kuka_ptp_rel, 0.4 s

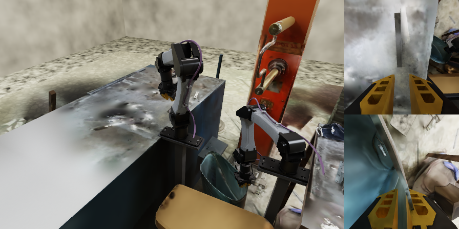R joints 41 182 71 22 7 8, 207 -81 384, 10 -9 -99, 52 -84 12, 11. L joints 48 73 48 -55 11 51, 180 385 853, 27 1 -96, -6 -100 -2, 23. Camera -755 -122 1413, 75 40 -53, 47 -88 0

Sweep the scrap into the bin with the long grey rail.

R: PTP_REL {A1 0.12, A2 0.16, A3 -0.02, A4 -0.01, A5 0.42, A6 0.29}
R: GRIP(0.0)
L: PTP_REL {A1 -0.07, A2 0.31, A3 0.12, A4 -0.17, A5 -0.11, A6 0.10}
L: GRIP(23.9)
